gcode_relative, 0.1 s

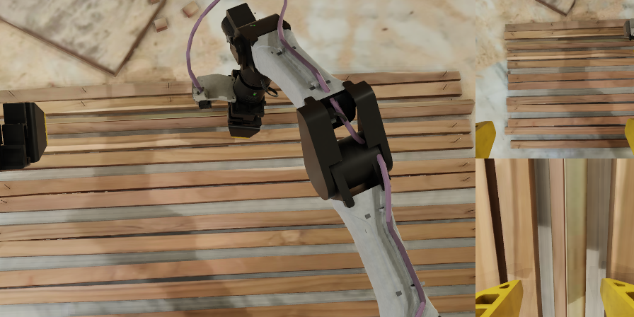R 451 -8 31, -13 25 -96, 99 0 -14, 58. L 276 278 419, 46 0 -89, 0 -100 -1, 94. Camera 55 10 922, 33 -2 -94, -5 -100 0

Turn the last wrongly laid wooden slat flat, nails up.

T1 G91 G1 X-0.8 Y-1.6 Z-0.7 A-2.6 B-0.2 C-0.4 S44.7
